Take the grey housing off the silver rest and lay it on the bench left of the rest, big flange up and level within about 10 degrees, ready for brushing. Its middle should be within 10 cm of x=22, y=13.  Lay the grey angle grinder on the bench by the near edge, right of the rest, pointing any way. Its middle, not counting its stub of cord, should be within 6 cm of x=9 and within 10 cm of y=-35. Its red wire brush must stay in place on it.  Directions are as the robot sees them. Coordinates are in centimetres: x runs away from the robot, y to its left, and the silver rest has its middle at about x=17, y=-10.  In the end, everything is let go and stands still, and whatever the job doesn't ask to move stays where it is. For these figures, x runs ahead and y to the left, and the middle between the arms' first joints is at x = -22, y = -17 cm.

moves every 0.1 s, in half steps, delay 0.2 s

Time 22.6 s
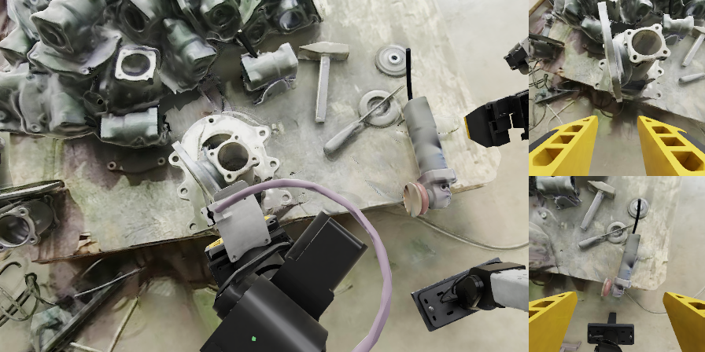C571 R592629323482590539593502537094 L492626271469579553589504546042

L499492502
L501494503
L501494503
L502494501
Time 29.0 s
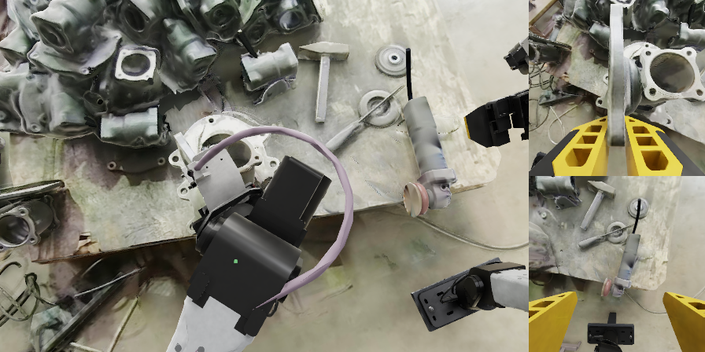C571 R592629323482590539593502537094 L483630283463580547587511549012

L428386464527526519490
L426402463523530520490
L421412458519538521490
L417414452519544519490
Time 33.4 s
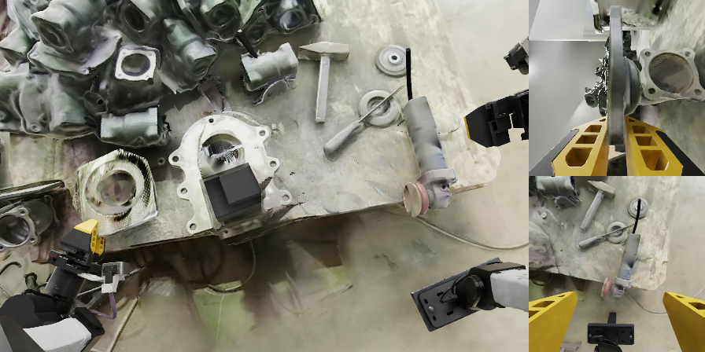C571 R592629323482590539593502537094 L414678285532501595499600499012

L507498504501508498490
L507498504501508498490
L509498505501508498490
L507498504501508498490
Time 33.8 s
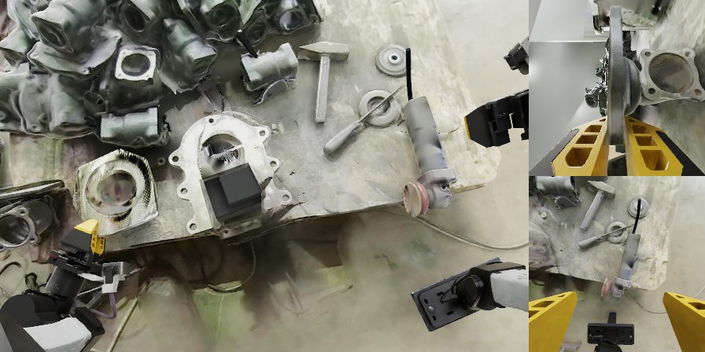C571 R592629323482590539593502537094 L414678285533501595498600500012

L507498504501508498490
L507498504501508496490
L507496504501508496490
L507496504501508496490
L507498504499508496490
L507498504501508498490
L507498504501508498490
L507498504499508496490
L507496504499508496490
L507498504499508496490
L507496504501508498490
L507496504501508496490
L507496504501508496490
L507496504501508496490
L507498504501508496490
L507496504501508496490
L507496504499506496490
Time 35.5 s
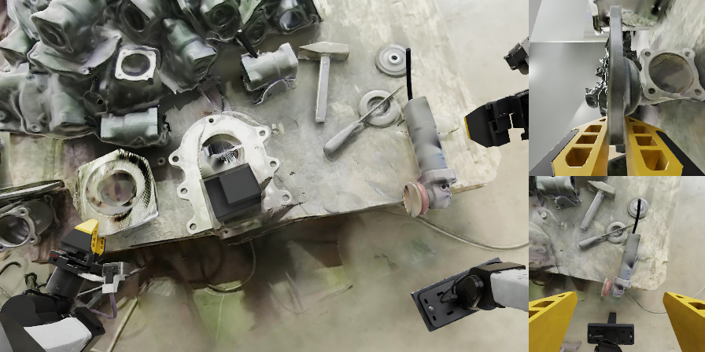C571 R592629323482590539593502537094 L414678285533501594498600500012

L508496502499506496490
L508496502499506496490
L506496502499506496490
L506496502499506496490
L506496502499506496490
L508496502499506496490
R503530505492504498500 L506498502501504498540
R503560509487508496500 L502498501500502500540
R506582513481510494500 L498500499501500503527
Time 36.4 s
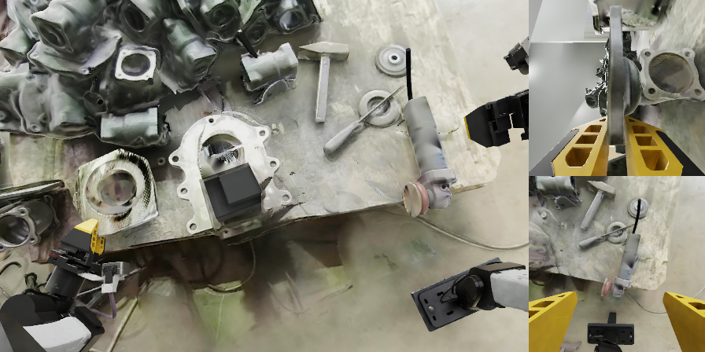C571 R592629323482591539593503537094 L414678285533501594499600500024

R509592511477512493494
R508594513477512493494
R508592513478512491500
R509592511478512491500 L495498482501498503505
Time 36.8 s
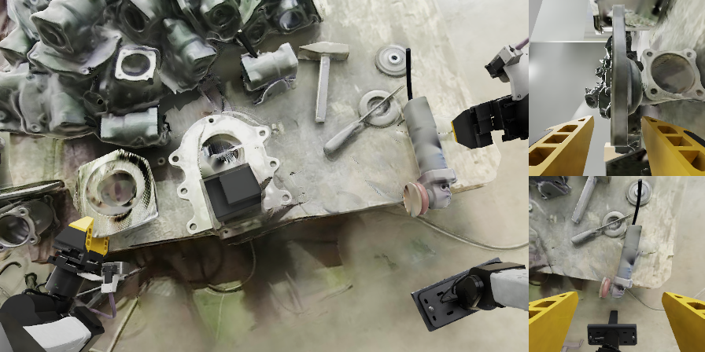C571 R593643325486594530595504532089 L414678285533501594499600500051

R507594511478512491500 L488496465501496503505
R505592510478512491500 L486496451
R506592508476512490494 L489492444501496503505
R508594509476512490494 L495484444503498503505
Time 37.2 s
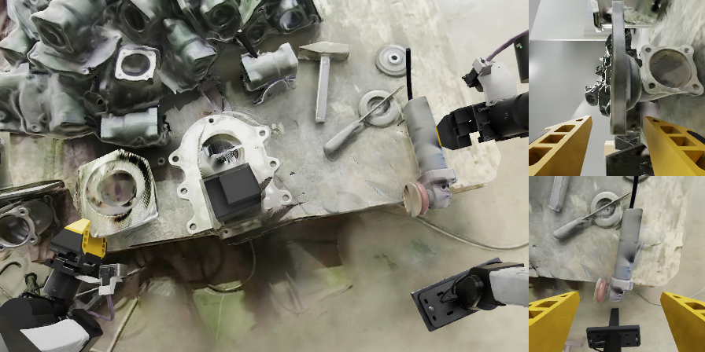C571 R594659328492598519597503526087 L410679281530501595500600499056

R508592509478512491500 L496478446503498505500
R506564502483508493500 L500460448504494506508
R503534497491506495500 L503448451503492505508
R503514497 L505444459503492505500
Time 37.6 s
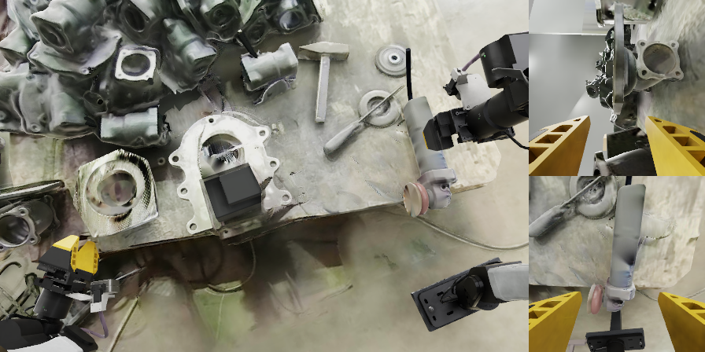C571 R595671329496600509598503521083 L408677274526501597500600499063

R501510498 L506450468501492503508
R501510496 L507464473500494500508
R501510496 L507470477500494500500
R501510496 L507474479
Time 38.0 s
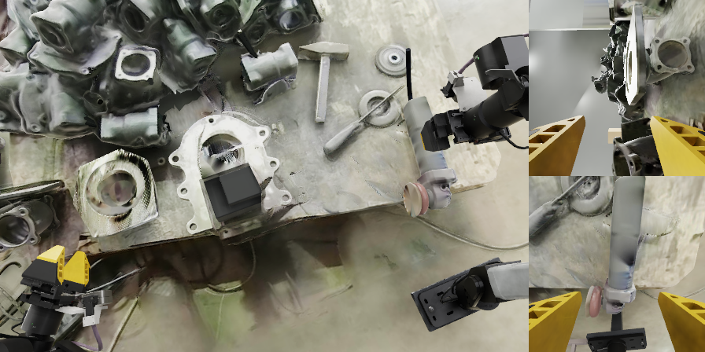C571 R595671329496600509598502520083 L407669270522500598498600500074

R501510496 L508478482500496500500
R501510496 L506480481501494498500
R501510496 L506482481
R499508497 L506484483499494497500
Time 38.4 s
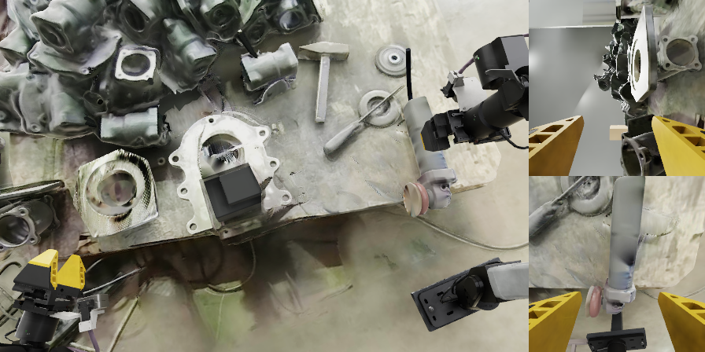C571 R596671329496600508598502519083 L407665268519500598496600501074

R499506497 L507484485
R498504499 L506488487
L506494489
L505500491
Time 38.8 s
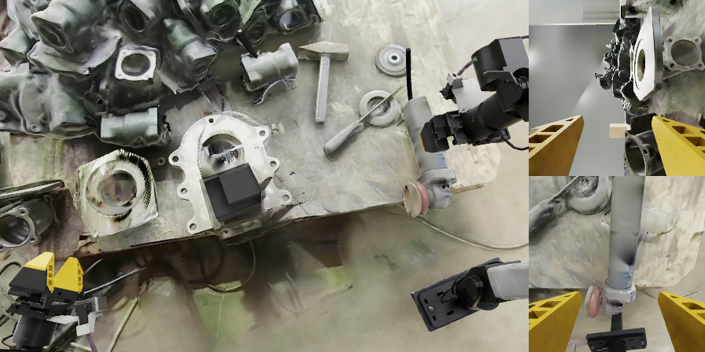C571 R596672329497600508598501519083 L407663267518500598497600500074

L505500491
L505500491
L505500491
L505500491
L505500491
L504498493
L503498497
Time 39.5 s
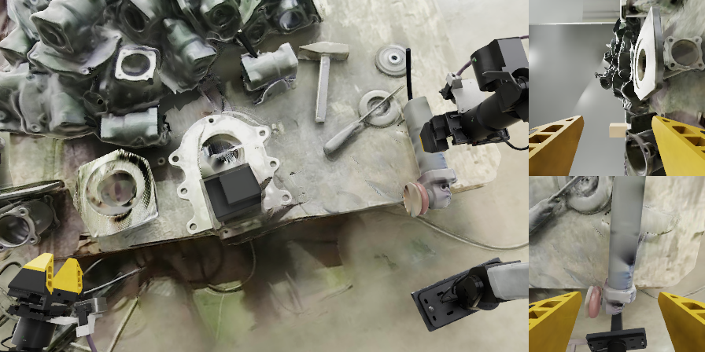C571 R596672329497600508598501519083 L408663266517500598498600500074

hold
hold
hold
R502524501508504502500
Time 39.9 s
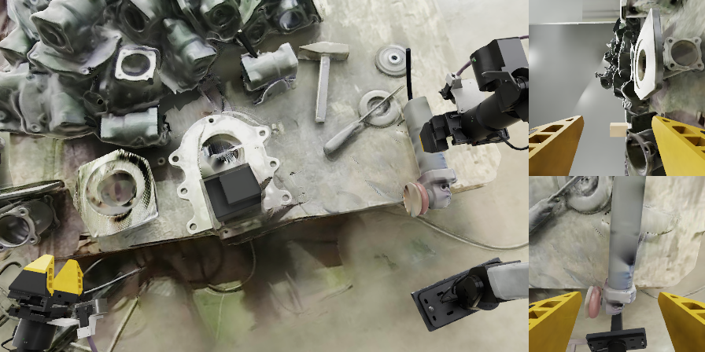C571 R596672329497600508598501519083 L408663265517500599497600500074

R504548501514510502500
R504558493516514503500
R506548494518516502500
R506542496516512503500
R504540495508508501500
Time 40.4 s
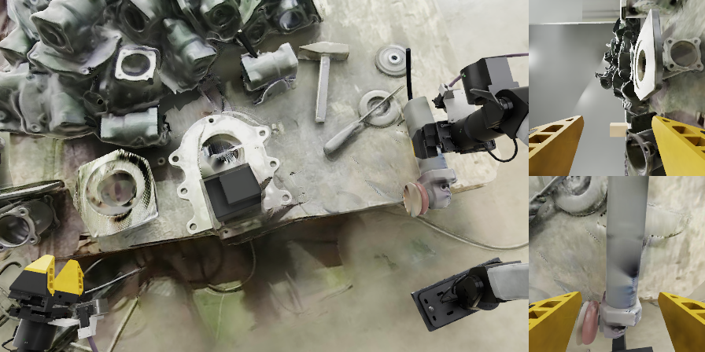C571 R596684330496599516599501514083 L408663265517500599497600500074

R504524495504504501500
R503518499504504501495
R502520501504502501495
R503524499
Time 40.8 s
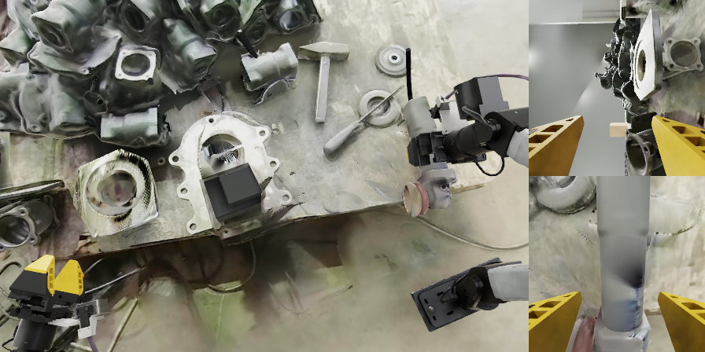C571 R596690329496598519599501512081 L408663265517500599497600500074

R503522499
R503518499
R503516499
R503514499
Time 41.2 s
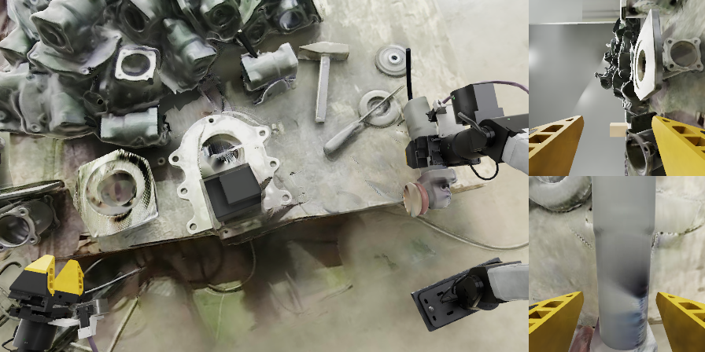C571 R596694329496598520599501511079 L408663265517500599497600500074

R503516499
R503516499
R503510499
R503504499
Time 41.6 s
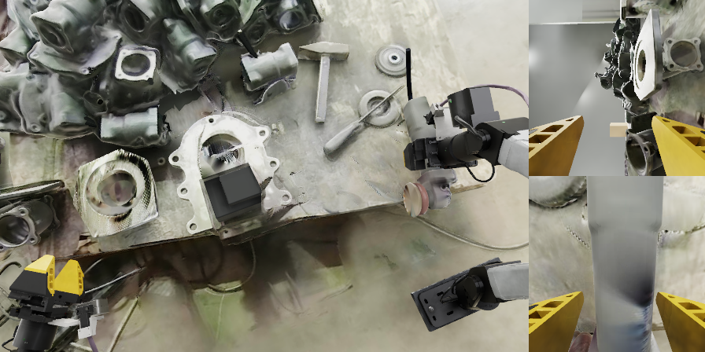C571 R596697329496598520599501511079 L408663265517500599497600500074

hold
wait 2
R501500503500500500494
R501500503500500500494
hold
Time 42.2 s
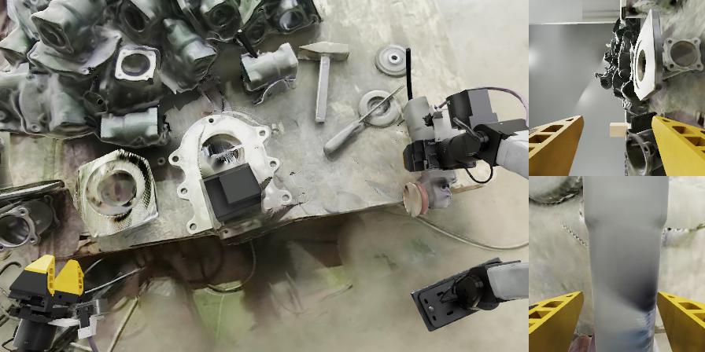C571 R596698329496598520599501511076 L408663265517500599497600500074

hold
hold
hold
R499498502500500500460
R499498502500500500460
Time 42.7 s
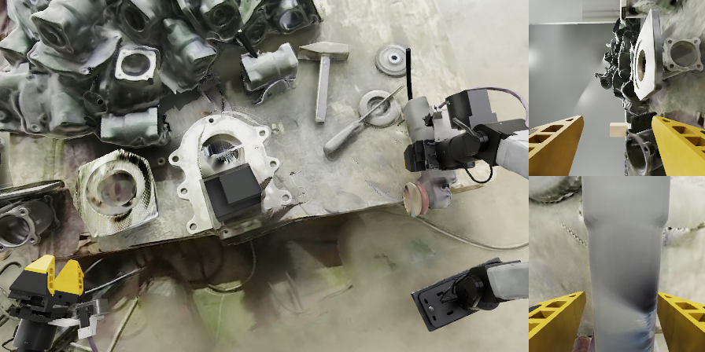C571 R596698329496598520599501511073 L408663265517500599497600500074

R495496503501500503460
R495496503501500503460
R495496503501500503460
R496496501
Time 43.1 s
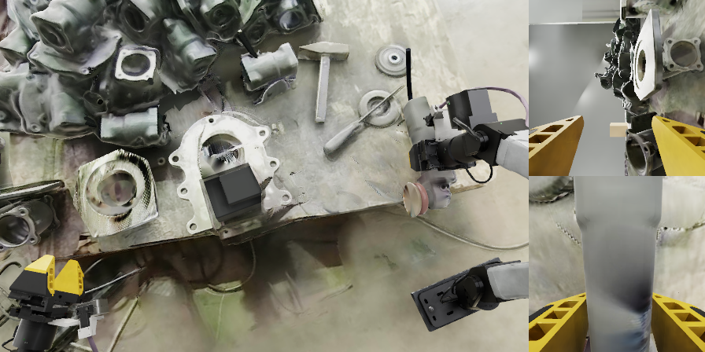C571 R597698329498598520599500511055 L408663265517500599497600500074

R495496503
R496496501
R496496501
R496496501
R495496503
R496496501
R495496503
R495496503
R496496501
R495496503
R496496501
R496496501
R496496501
R496496501
R496496501
R496496501
R496498501
R496498501
R497496501
R497498501
R496496501
R496498501
R497498501
R497496501
R494462519508500502490
R491380548522500505490
R489294566537500508490
R486300582546500508490
R483320604560500511490
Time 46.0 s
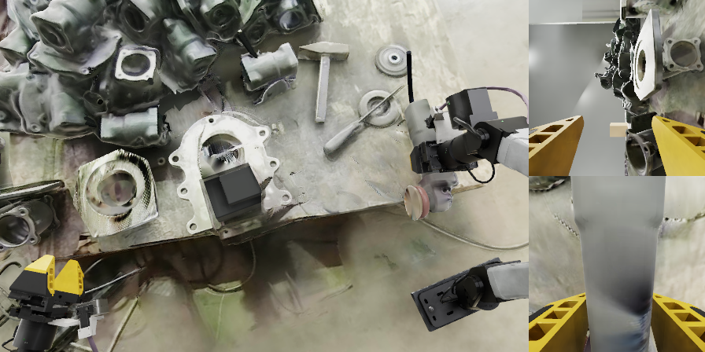C571 R598695323500600508599499511055 L408663265517500599497600500074

R484312602566500511490
R488342576554500509490
R489360560546500507490
R490374558544500508490
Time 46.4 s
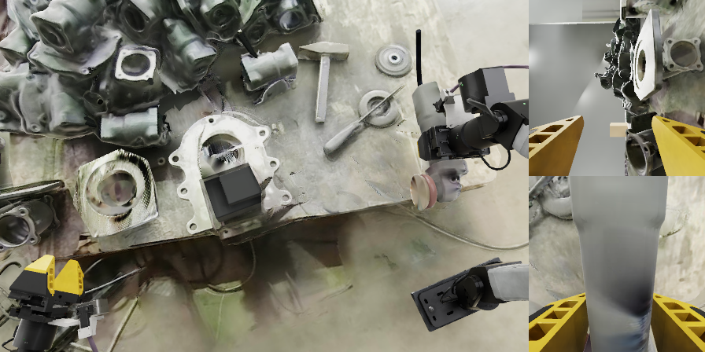C571 R597683330498598518599500510055 L408663265517500599497600500074

R489378560544500508490
R490376564546498507490
R490376564546498507490
R490376564546498507490
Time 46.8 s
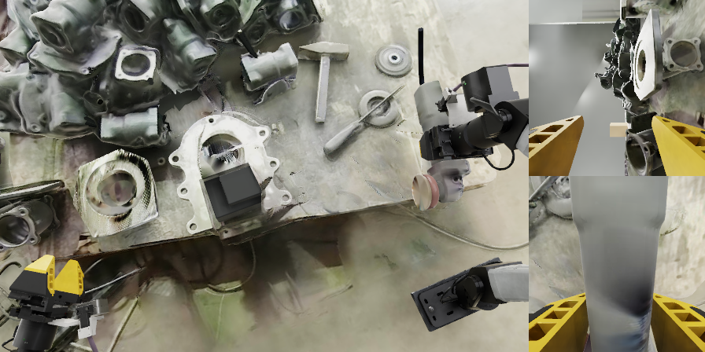C571 R597683329498598518600500510055 L408663265517500599497600500074

R490376564546498507490
R490376564546498507490
R488376563546500508490
R485382560544502508490
R479398552535508509490
R472418541527514509490
R465428535520520511490
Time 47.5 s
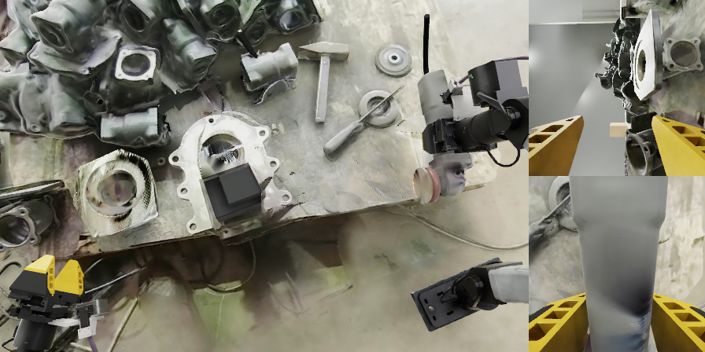C571 R596677333497597525600501509055 L408663265517500599497600500074

R461432536518526510490
R457436541517534512490
R455442542515540511490
R452448539513544511490
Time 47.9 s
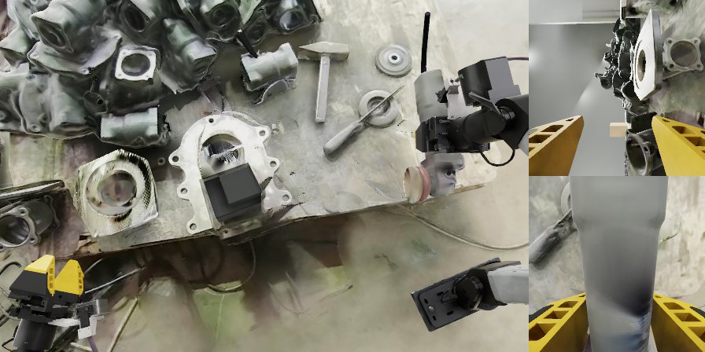C571 R590676331495597523600505501055 L408663265517500599497600500074

R449454534510548509490
R446456531510552509490
R444454530512554508490
R445454528515558507490
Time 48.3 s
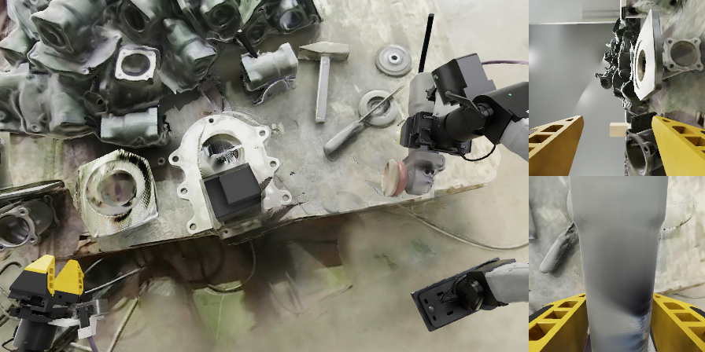C571 R581677329497598518598507479055 L408663265517500599497600500074

R443454526515558505490
R444456524516560503490
R446458523516560501490
R447460521519560500490
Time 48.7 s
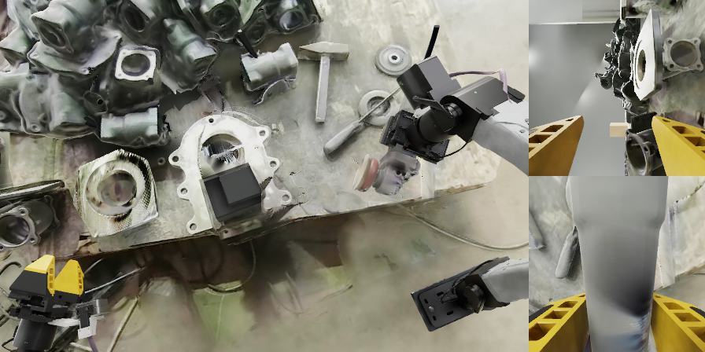C571 R572677326500599515591506460055 L408663265517500599497600500074

R452460518521558499490
R455460517524556497490
R459460516524552497490
R463460517527550496490
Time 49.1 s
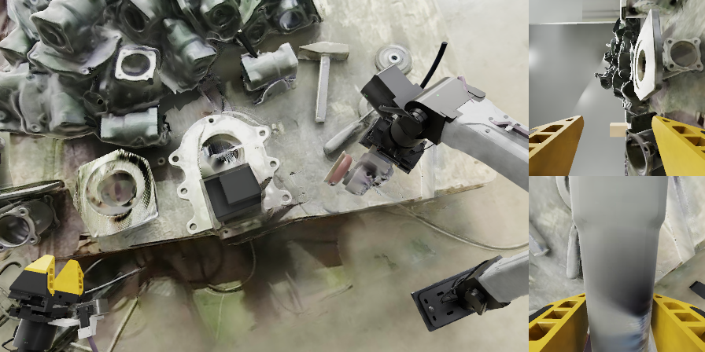C571 R562678321505599512577504437055 L408663265517500599497600500074

R469460519527546496490
R474460521527542494490
R480460523527538494490
R485460527527532494490
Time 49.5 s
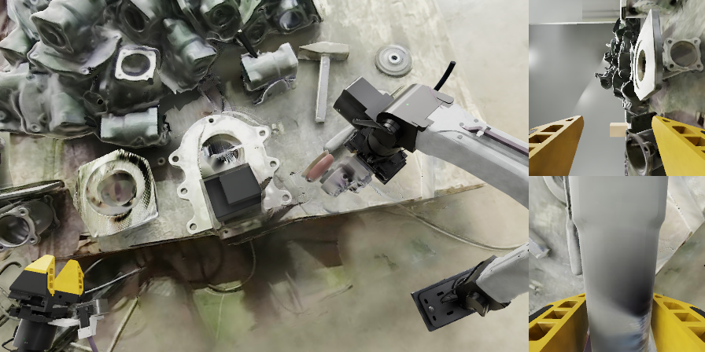C571 R555679317508599512564504423055 L408663265517500599497600500074

R491458529527524494490
R498458533527518494490
R503456535526512492490
R507458538526508492490
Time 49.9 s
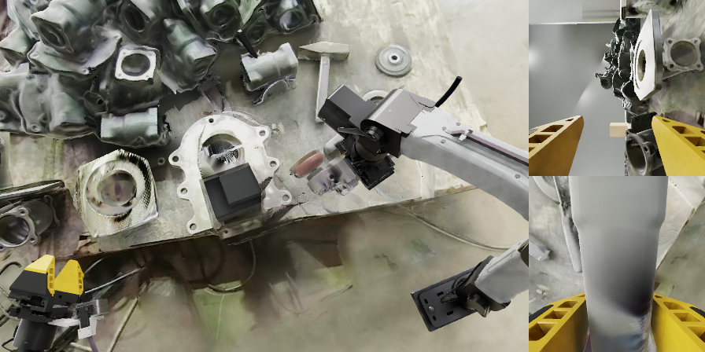C571 R552679315509599513556506417055 L408663265517500599497600500074

R509458539524504491490
R509458539524502491490
R507458538523502493490
R507458538523502493490
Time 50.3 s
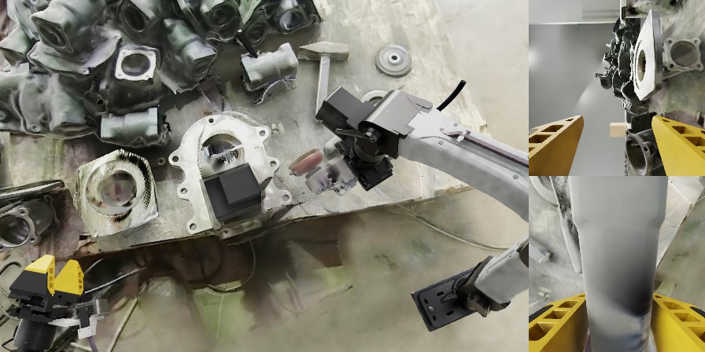C571 R552679315510599513554506416055 L408663265517500599497600500074

R507456538523500493490
R507456538523500493490
R507456538523500493490
R507480538522500490490
R509504539523500488490
R511526537519500485490
R517542531516500482490
R529552520512500477490
R532556517511500474490
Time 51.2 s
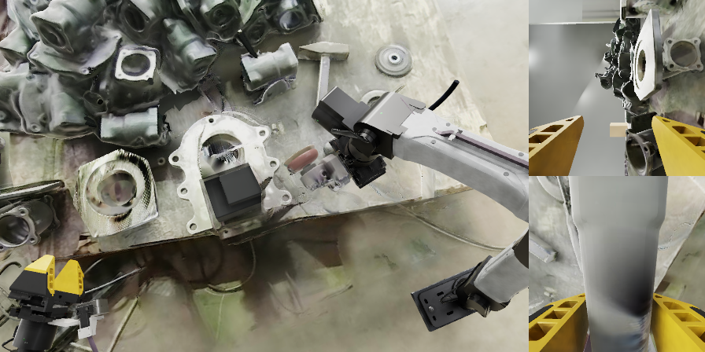C571 R549686318509598515553508416055 L408663265517500599497600500074

R530548516510500476490
R529538514511498478490
R529516514512498481490
R529510507509498480490
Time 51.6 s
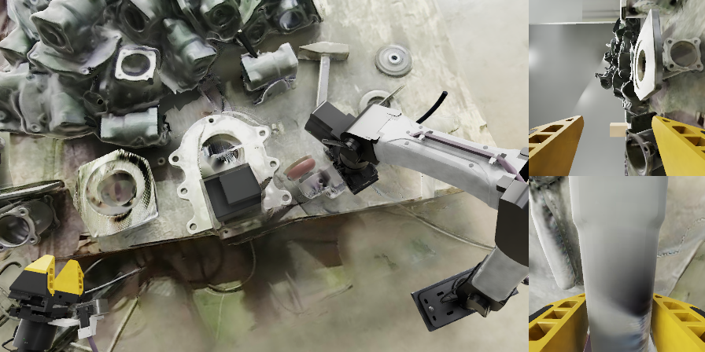C571 R550696317514598512554503416055 L408663265517500599497600500074

R530508505507498479490
R530516504504498480490
R530514504504498480490
R532518500502498480490
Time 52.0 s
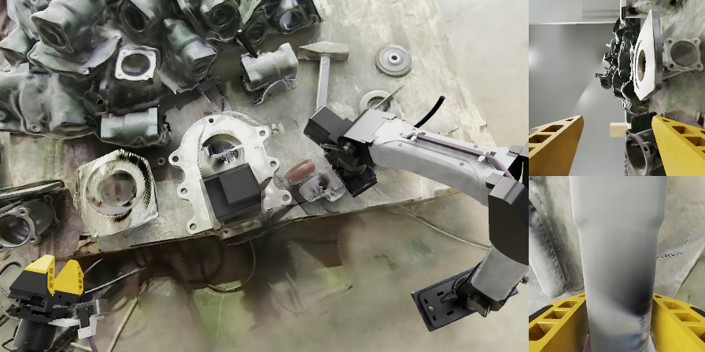C571 R551698316514598511553502415055 L408663265517500599497600500074

R533520496500498479490
R533524494499498479490
R535530490499498479490
R535534488497498478490
R536538486495498477490
R536538486495498477490
R536538486495498477490
R536538486495498477490
R536538486495498477490
R536538486495498477490
R536538486495498477490
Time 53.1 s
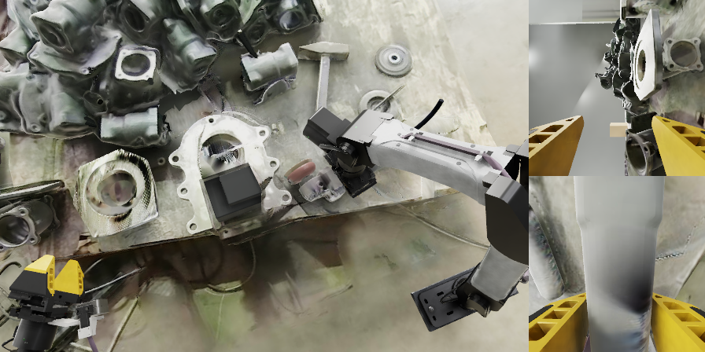C571 R551698316515598511553501415055 L408663265517500599497600500074

R536538486495498477490
R536538486494498479490
R536538486492498479490
R536538486492498479490
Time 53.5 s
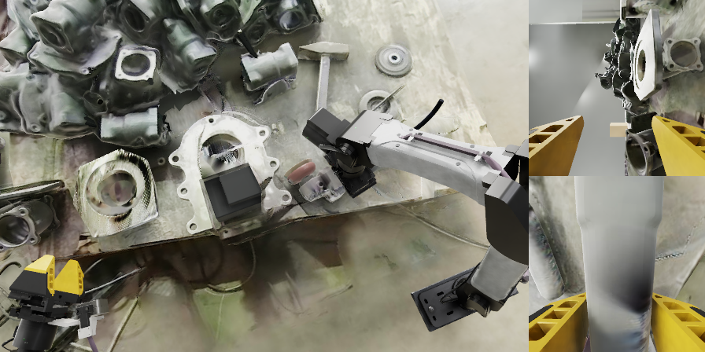C571 R551698316515598511553501415055 L408663265517500599497600500074

R517518493497498491526
R500500500500500500526
R501466498501500498526
R503432499502500494506
R505404497504500493507
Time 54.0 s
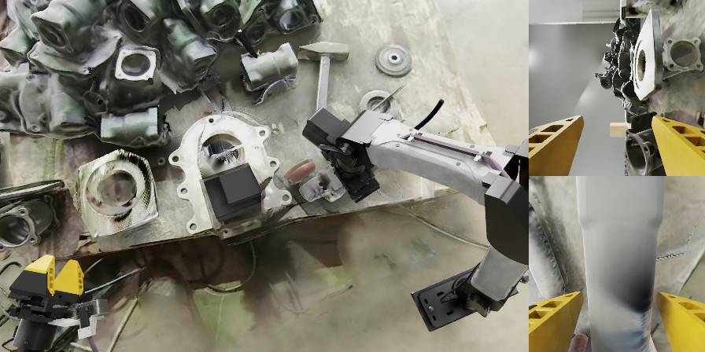C571 R550696317515598511553501415083 L408663265517500599497600500074

R504396501506500494505
R508398502508500490507
R510404503508500488505
R510442503506500489500
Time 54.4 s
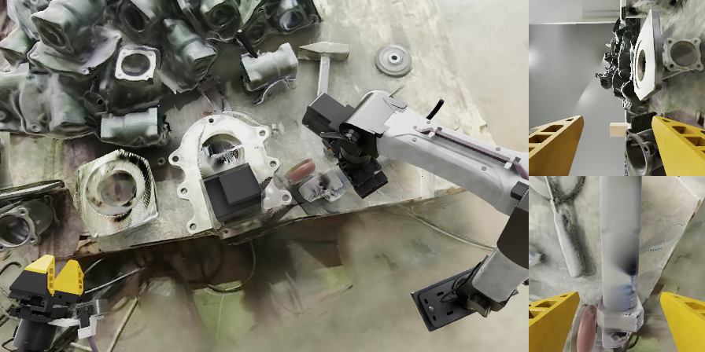C571 R550679316517598512553502416091 L408663265517500599497600500074

R510474503504502493500
R513500500501502492500
R516504497499500491500
R514504496499500491500
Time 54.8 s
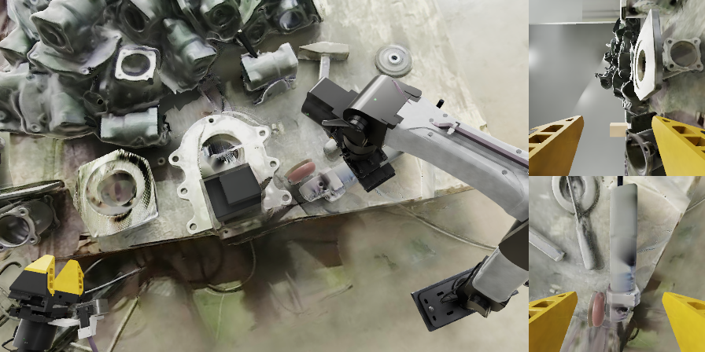C571 R549671317517597515553504415093 L408663265517500599497600500074

R514504496499500491500
R516504497499500491500
R514504496499500491500
R514504496499500491500
R514504496499500491500
R514504496499500491500
R516504497499500491500
R511504499500500494500
R507506498
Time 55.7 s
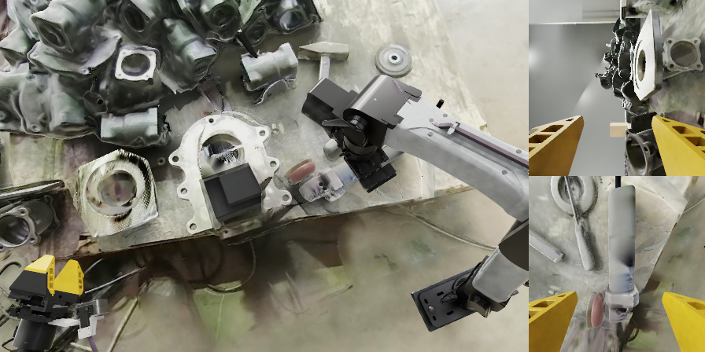C571 R550671317519597515553503415093 L408663265517500599497600500074

R507506498
R507506498
R507506498
R507506498
R507506498
R507506498
R506506496
R506506496
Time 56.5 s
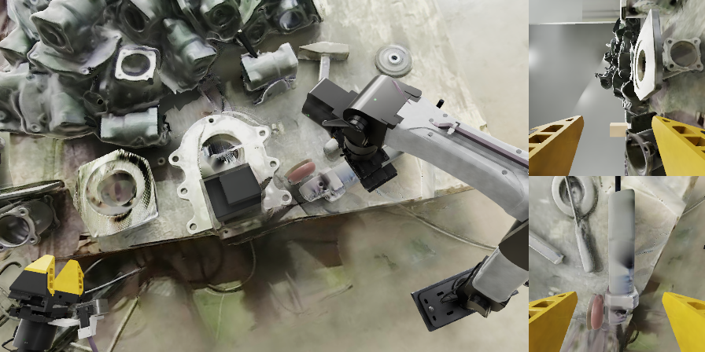C571 R550671317519597516553503415093 L408663265517500599497600500074

R506506496
R506506496
R506506496
R506506496
R503506497
R503504499
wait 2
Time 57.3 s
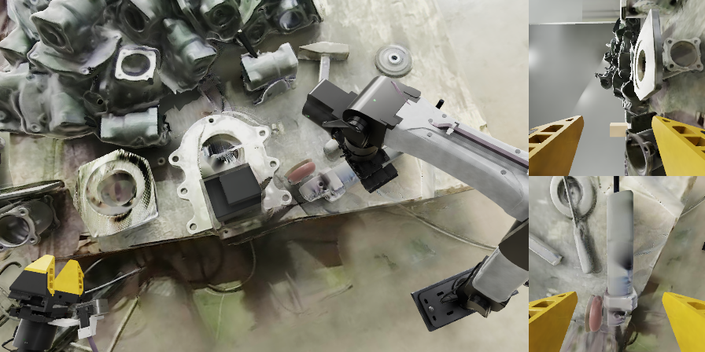C571 R551672317520597515553502415093 L408663265517500599497600500074

hold
hold
hold
hold
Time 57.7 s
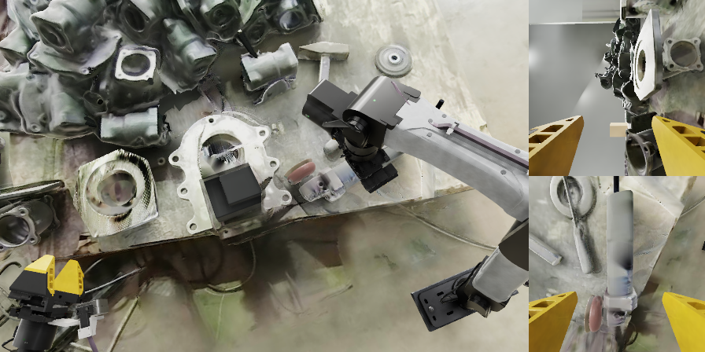C571 R551672317520597515553502415093 L408663265517500599497600500074

hold
hold
hold
hold
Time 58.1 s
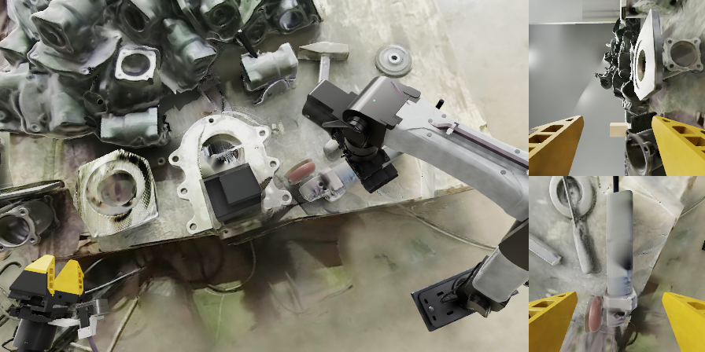C571 R551672317520597515553502415093 L408663265517500599497600500074

done
